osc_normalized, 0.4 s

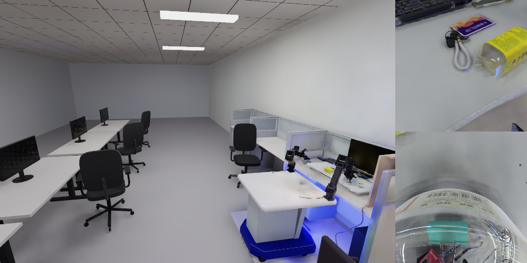R 395 -130 94, 18 -4 -98, -16 -99 1, 21. L 232 310 189, 87 -39 -31, -40 -91 0, 87. Camera -1530 -1746 1122, 14 96 -24, 99 -14 0

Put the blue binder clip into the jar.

[-0.021, 0.010, 0.194, 0.000, -0.005, 0.012, 0.54, 0.000, 0.000, 0.000, 0.000, 0.000, 0.000, -1.00]
